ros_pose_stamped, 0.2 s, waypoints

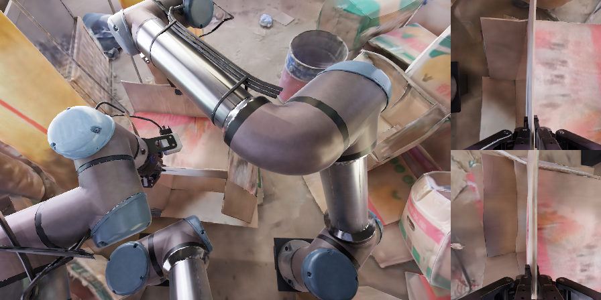R 552 192 434, -31 9 -95, -95 3 31, 5. L 261 205 426, 18 -2 -98, 98 -4 18, 6. Camera 82 0 945, 42 3 -91, 3 -100 -1
right_pose: {position: {x: 0.5515, y: 0.1919, z: 0.4339}, orientation: {x: 0.681, y: -0.714, z: -0.139, w: 0.083}}
right_gripper: {position: 0.0046}
left_pose: {position: {x: 0.2608, y: 0.2050, z: 0.4258}, orientation: {x: 0.718, y: 0.691, z: 0.058, w: 0.067}}
left_gripper: {position: 0.0056}

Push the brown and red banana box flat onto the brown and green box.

right_pose: {position: {x: 0.5512, y: 0.1945, z: 0.4349}, orientation: {x: 0.680, y: -0.714, z: -0.141, w: 0.082}}
right_gripper: {position: 0.0001}
left_pose: {position: {x: 0.2606, y: 0.2050, z: 0.4254}, orientation: {x: 0.718, y: 0.691, z: 0.058, w: 0.067}}
left_gripper: {position: 0.0000}
